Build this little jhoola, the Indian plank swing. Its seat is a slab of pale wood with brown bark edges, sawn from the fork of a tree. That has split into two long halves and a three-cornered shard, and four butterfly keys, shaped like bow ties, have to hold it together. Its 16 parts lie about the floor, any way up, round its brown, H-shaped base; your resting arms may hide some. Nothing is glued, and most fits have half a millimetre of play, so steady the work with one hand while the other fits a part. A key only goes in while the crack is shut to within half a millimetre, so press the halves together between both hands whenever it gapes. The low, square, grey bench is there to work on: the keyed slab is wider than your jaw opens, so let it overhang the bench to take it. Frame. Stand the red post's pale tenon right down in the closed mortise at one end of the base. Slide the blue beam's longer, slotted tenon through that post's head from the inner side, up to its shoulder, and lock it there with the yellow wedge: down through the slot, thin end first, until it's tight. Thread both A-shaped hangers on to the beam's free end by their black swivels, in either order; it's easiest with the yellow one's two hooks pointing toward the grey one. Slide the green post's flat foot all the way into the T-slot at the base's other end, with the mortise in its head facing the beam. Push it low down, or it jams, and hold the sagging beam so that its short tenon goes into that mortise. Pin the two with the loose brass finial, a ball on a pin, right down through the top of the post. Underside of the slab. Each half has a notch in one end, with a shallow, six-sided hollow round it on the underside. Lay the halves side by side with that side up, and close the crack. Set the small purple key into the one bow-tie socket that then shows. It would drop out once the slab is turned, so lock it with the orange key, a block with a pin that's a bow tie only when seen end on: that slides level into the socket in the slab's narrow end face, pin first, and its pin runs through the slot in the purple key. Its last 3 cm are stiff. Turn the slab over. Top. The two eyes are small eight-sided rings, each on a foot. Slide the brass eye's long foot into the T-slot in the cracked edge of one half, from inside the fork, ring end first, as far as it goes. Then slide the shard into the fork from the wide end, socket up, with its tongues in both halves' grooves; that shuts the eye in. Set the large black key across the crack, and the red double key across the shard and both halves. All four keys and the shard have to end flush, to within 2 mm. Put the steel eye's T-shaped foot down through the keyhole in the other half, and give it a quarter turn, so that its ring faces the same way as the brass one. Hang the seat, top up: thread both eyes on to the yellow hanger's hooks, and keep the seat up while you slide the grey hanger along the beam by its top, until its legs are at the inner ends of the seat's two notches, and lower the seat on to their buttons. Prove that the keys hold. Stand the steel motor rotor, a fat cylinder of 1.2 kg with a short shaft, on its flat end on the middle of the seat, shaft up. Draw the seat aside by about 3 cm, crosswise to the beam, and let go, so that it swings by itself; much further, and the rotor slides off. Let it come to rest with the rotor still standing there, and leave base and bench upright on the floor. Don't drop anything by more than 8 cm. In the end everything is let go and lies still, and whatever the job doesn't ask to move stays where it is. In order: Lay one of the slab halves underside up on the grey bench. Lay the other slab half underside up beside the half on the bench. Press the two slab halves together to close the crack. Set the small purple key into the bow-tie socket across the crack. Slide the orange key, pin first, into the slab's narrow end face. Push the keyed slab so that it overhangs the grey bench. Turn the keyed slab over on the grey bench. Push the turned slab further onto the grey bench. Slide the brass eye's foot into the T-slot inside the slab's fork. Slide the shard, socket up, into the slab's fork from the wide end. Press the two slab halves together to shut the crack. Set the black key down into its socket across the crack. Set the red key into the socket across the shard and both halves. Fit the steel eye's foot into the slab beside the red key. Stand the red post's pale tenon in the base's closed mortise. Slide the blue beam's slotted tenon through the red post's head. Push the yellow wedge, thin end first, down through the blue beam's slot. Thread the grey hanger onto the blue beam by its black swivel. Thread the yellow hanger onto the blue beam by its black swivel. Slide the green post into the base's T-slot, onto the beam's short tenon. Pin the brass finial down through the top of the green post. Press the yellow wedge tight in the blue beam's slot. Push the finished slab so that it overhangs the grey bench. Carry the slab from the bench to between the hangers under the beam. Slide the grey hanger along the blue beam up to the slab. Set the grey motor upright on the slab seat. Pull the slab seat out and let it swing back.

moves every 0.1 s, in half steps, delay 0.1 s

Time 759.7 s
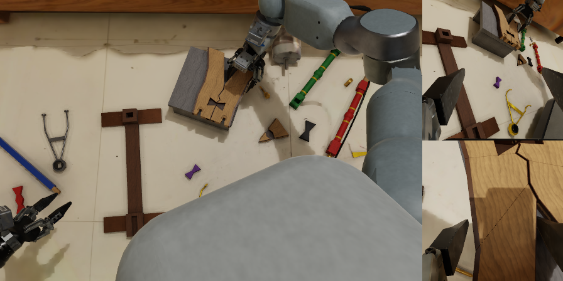C578 R521773355471586457416499555069e583657327 L411729266563536569570436469077e384623176

R513440533
R506464519
R501486509
hold
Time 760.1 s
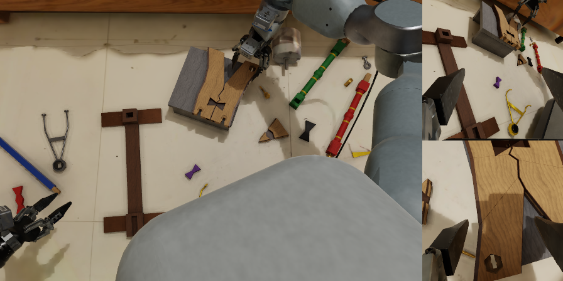C578 R524765360471586457416499555069e586652328 L411729266563536569570436469077e384623176

hold
R500490494502510507474 L518510522500506504488
R503482486504518512474 L536520541503512510488
R509482482506520513481 L547516558505514510491
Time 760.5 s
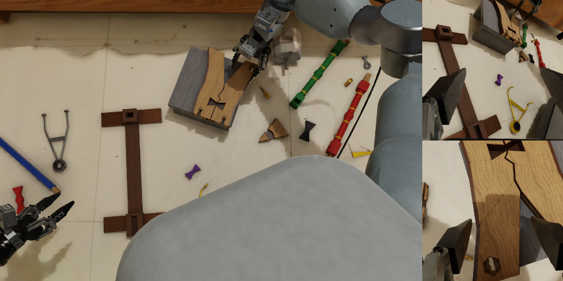C578 R524763360466585460419496559056e590651327 L414732268564538566571438467072e384625177

R503482475503520514477 L544516559505514510485
R499482474503520516481 L542514560505514510487
R505484476503520514487 L542516558505514510491
R503486474503520514484 L540516558505512510485
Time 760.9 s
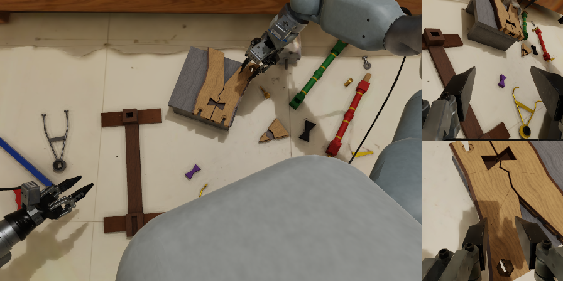C578 R525760357452582469430486570028e606648320 L423737279568542560572444459056e384633180

R502486471505520515486 L542516558504512512487
R506490468503520514490 L543516557504514512490
R506492466503520514484 L544514559505514510484
R507494464503522514486 L542516558505514510486
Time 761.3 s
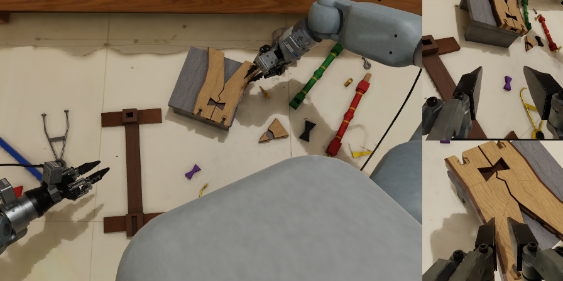C578 R526757353440578481444476579010e618645313 L432741289570547554572451451041e384642184

R508496462503522514493 L539518557504514512490e512554530
R508502460503520514500 L539520557504512512485e513554533
R508506460503520514500 L540518560505512510487
R510510461502520511500 L539520555505514510491
